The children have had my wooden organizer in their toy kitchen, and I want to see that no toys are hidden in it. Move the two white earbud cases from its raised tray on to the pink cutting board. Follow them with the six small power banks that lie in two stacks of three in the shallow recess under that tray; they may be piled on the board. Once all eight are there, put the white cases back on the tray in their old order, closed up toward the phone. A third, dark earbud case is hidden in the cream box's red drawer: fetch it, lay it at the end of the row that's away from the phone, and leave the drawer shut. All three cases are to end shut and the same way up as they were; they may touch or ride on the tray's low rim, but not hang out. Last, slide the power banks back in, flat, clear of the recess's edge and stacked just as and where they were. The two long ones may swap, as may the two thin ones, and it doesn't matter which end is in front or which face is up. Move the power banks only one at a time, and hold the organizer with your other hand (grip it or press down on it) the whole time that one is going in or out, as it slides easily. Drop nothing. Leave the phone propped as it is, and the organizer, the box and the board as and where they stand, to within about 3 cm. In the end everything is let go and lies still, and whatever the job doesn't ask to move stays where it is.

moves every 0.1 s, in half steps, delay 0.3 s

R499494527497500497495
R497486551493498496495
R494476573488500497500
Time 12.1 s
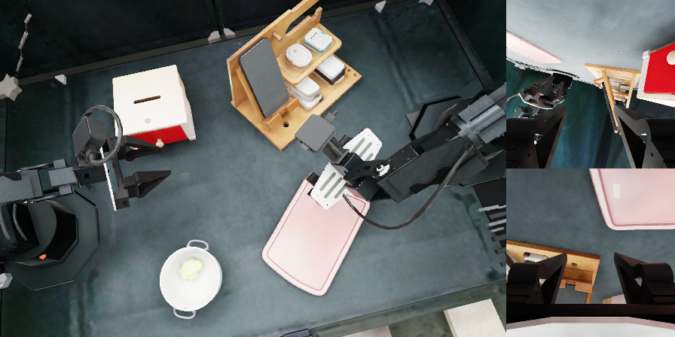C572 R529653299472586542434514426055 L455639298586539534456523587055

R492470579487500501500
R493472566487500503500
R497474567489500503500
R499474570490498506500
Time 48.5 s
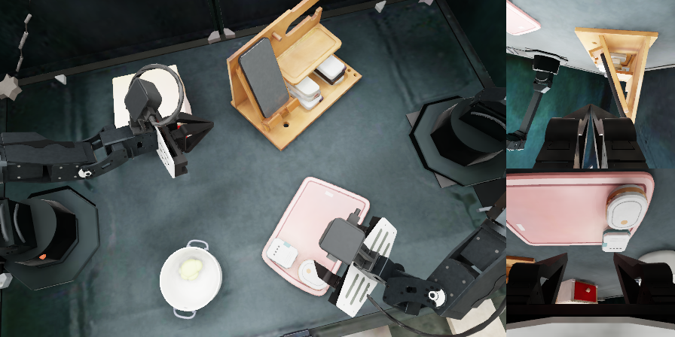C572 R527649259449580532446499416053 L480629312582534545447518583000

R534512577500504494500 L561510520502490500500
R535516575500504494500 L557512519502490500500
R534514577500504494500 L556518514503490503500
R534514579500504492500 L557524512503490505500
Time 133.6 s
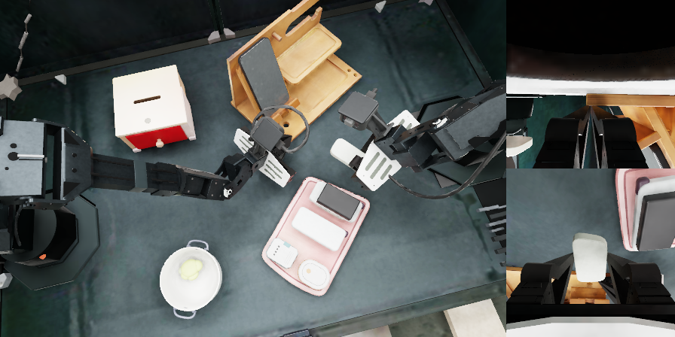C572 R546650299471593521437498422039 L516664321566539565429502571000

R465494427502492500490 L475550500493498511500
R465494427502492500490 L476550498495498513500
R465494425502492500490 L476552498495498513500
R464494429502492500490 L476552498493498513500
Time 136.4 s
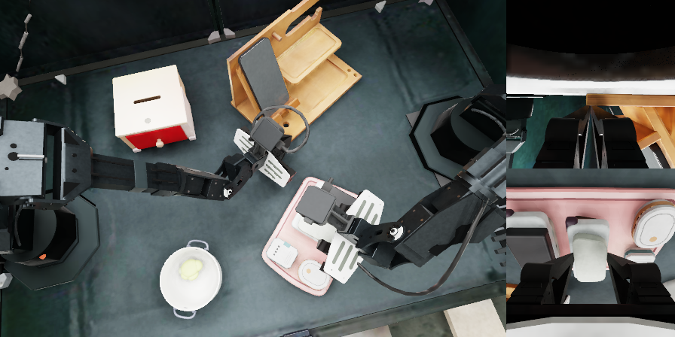C572 R530656265468593517449498414039 L516664320566539565429502571000

R500498500500500500512 L462496486495498511500
R493470494498500501500 L461464484495494505514
R490442489495500503500 L455432482498492501506
R485432478499500510500 L447422491495482497505
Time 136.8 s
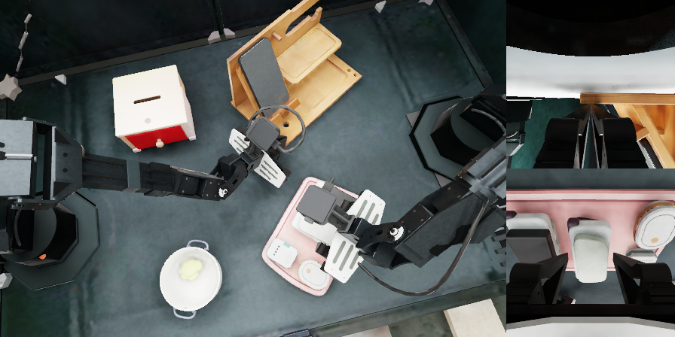C572 R530657265469593518448499415053 L513664320564543564429501570000

R483440469503498513500 L438436501493474494500
R487458470505498512500 L447460507493474494500
R486468459508500517500 L440466507493472496506
R480474449512500524500 L432468507492468498506
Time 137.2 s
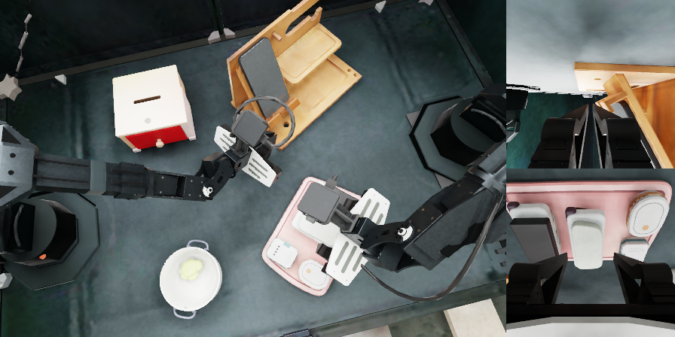C572 R529650264467593518447498415054 L506652318559544567424503565005

R483486454512498519500 L443476506494474499500
R485492455513498520500 L437480503492474498507
R480494456514502524500 L425482502490470499506
R482496465512500519500 L440490501493476502500
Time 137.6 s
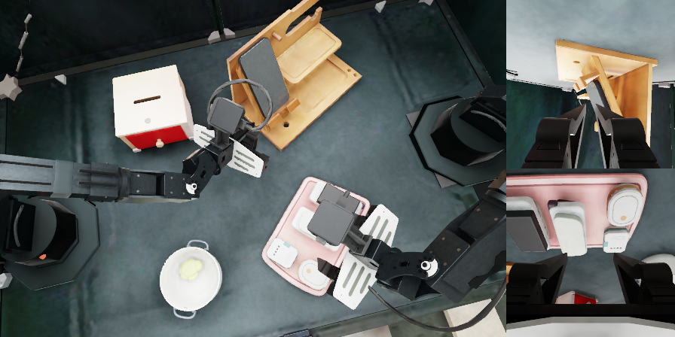C572 R528644257458588522448497415054 L496644319549545575414509551011

R486520467509498513500 L435496498491474502506
R483540471509500506500 L423502495489470503506
R486538476505500503500 L437502494491476504500
R488534481 L434510491490476506507
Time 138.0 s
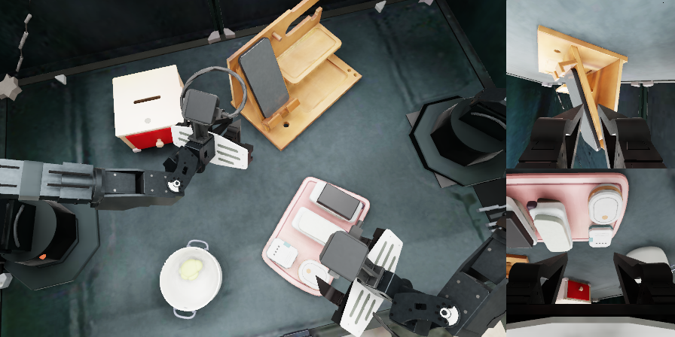C572 R526644251449581528448497415054 L486640320538548579408514536018

R487532484 L423518487487472509506
R488526489 L433518487490478508500
R490512491 L432522485487478509506
R491502496 L422530480485476511506
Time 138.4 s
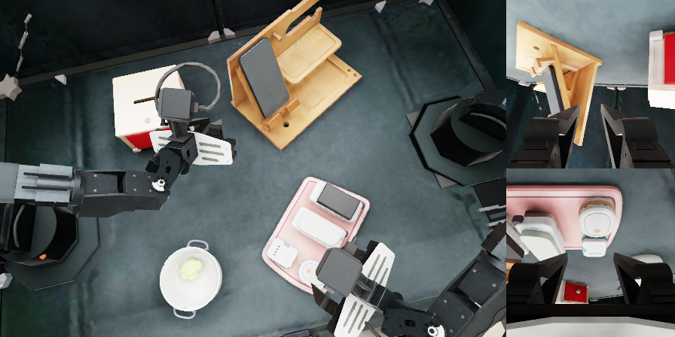C572 R525651248448579531448499415054 L475639318525554581403516519026

R493498494 L433528481487478511500
R493498494 L434532477487478511506
R493498494 L426538473484478513506
R495498495 L430538474486480513500
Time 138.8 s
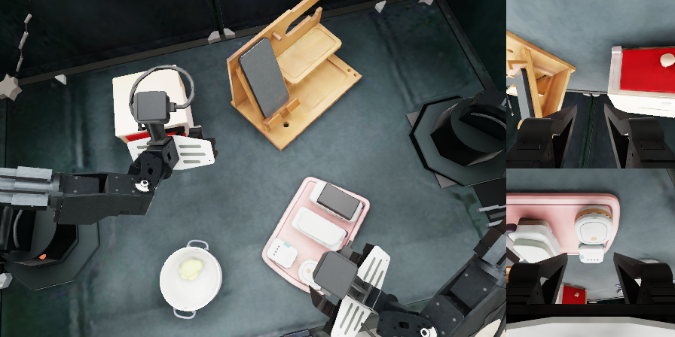C572 R524653247448579531448499415054 L464641315512561578401516504033

R497498497 L436538475486480513507
L443538479486482513506
L449536481487484511500
L456534485489486512500
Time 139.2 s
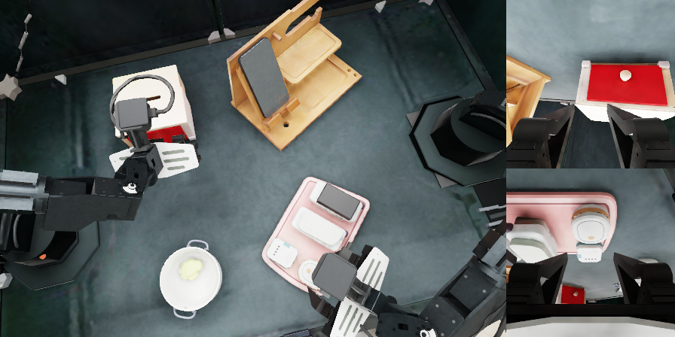C572 R524653246447579531448498415054 L453645311500568573401511490040

L465526491493490511500
L473526501496494509500
L477528509498498508500
L481528512500498506500
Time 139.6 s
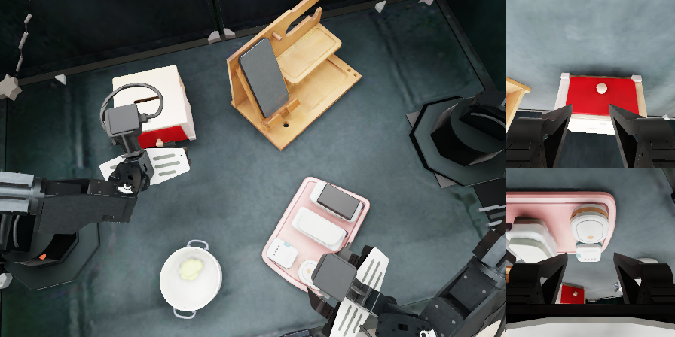C572 R523653246447579531448498415054 L447648308492573568402507481044

L480526513500498506500
L480526513500496506500
L480526513500496506500
L480528513500498508500
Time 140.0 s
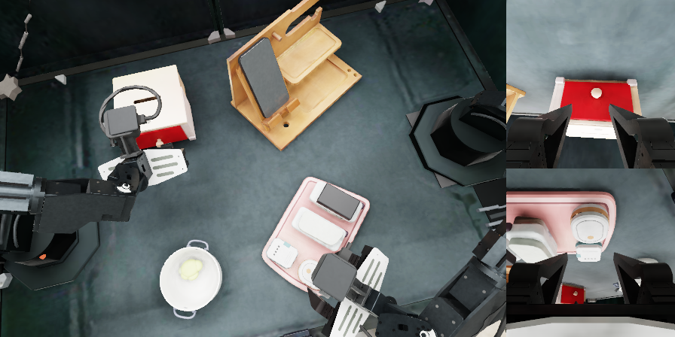C572 R523653246447579531448498415054 L445650308492574567402506481044

L481526512500498508500
L483522508500496508500
L484520506500496508500
L484518506500498508500
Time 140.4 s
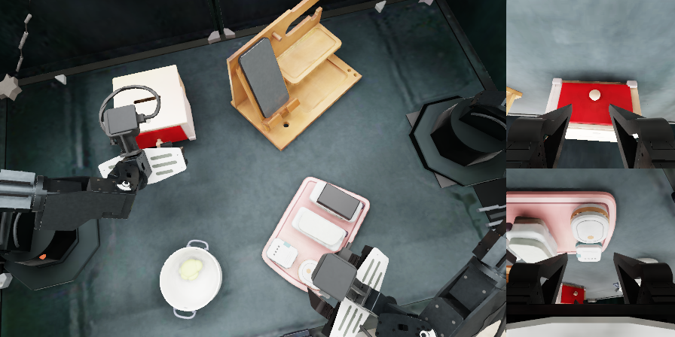C572 R523653246447579531448498415054 L444652309492574567402506481044

L486516507500498506500
L484516506500498506500
L489512503500498506500
L493508502
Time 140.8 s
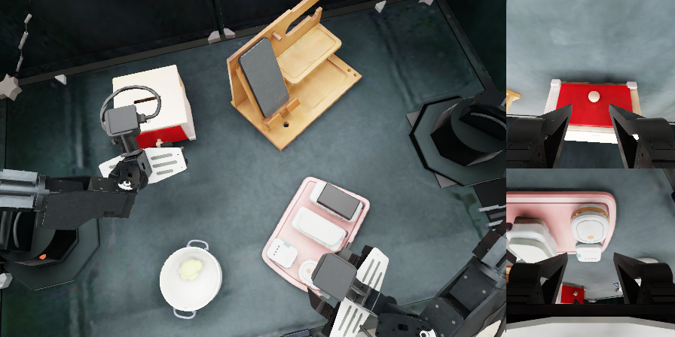C572 R523653246447579531448498415054 L444653309491574567402506481044

L496504501
hold
hold
hold
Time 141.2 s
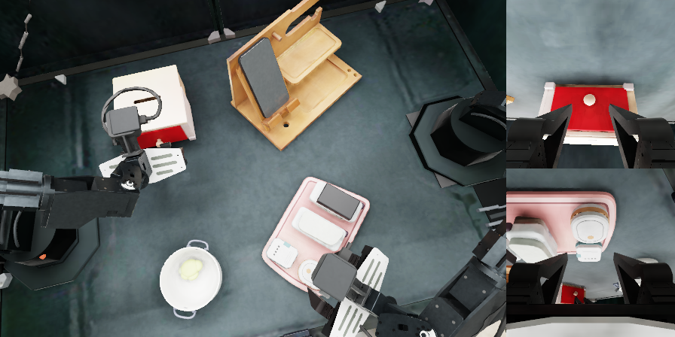C572 R523653246447579531448498415054 L443655310489574566402503480044

hold
R501518504502500499500
R504532507
R506536510
R503534505
R500532502
R498528500500500500500
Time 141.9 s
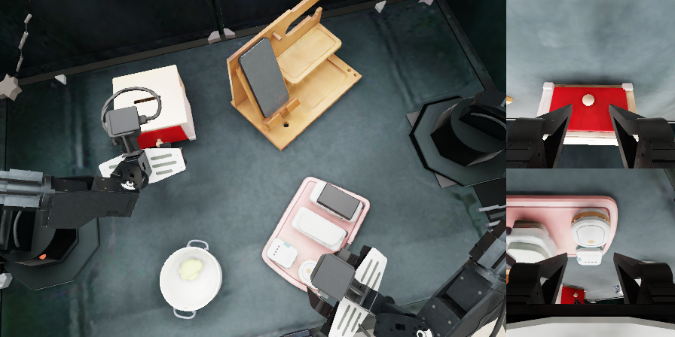C572 R524655246447579531448499414054 L442655310488574567402503480044

R498522500
R500520502
R501518504
R502520507
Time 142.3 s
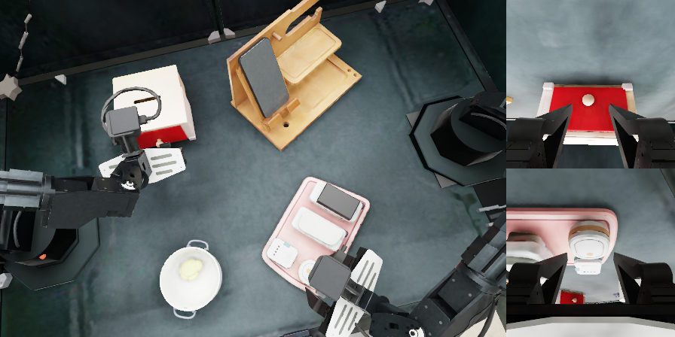C572 R523660246447579531448499414054 L442655310488574567402503480044

R502520507
R502518507
R502514507
R502510507
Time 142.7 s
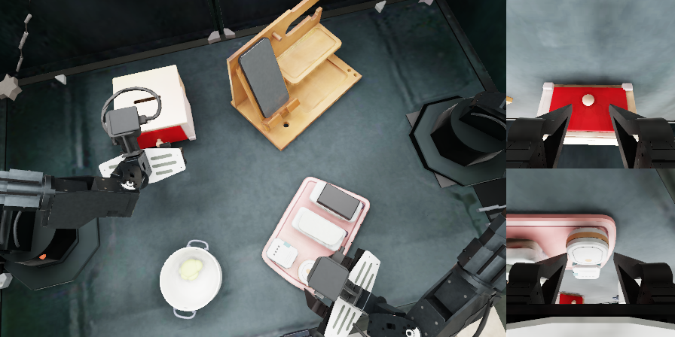C572 R523662245447579530449498414054 L442655310488574567402503480044

R502506507
R502506507
R502506507
R502506507
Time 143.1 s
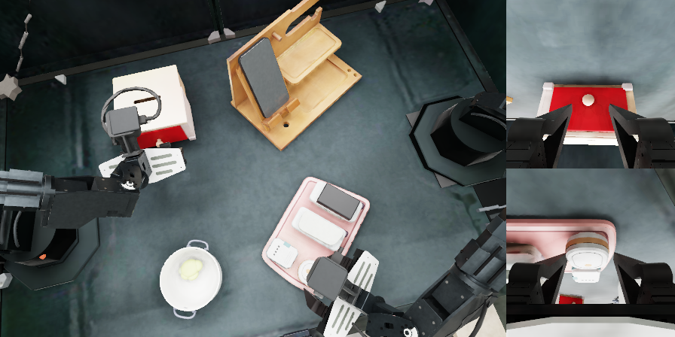C572 R523663245447579530449498414054 L442655310488574567402503480044

R502506507
R501504504
hold
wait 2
R500500500500500502482
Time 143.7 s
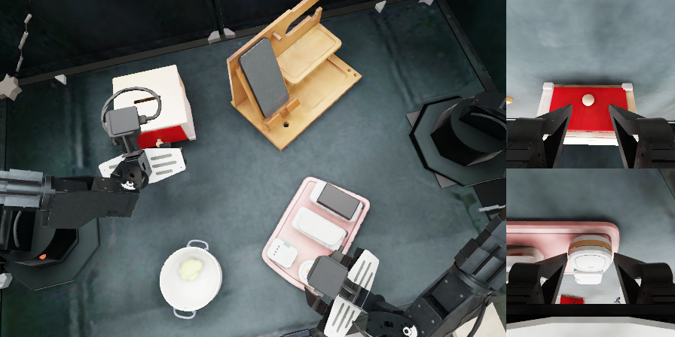C572 R523664246447579531448499414054 L442655310488574567402503480044

R500500500500500502482
R500500498500498500490
R500500500500498500490
R500500500500500500490
hold
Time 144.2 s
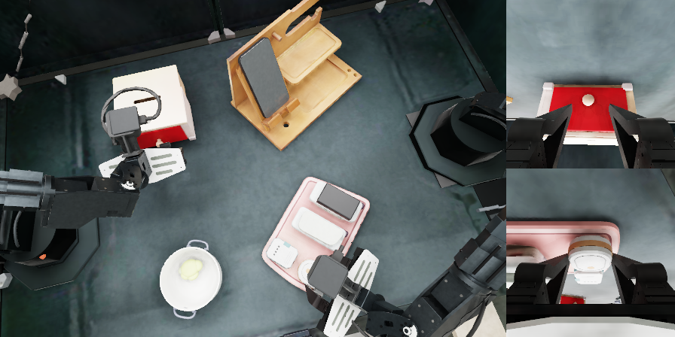C572 R523664246447579531448498415047 L442655310488574567402503480044

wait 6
R498466493498500501490
R494436490495500503490
R494406490495500503490
R494388492495500505490
R504408524
R514430551498504501490
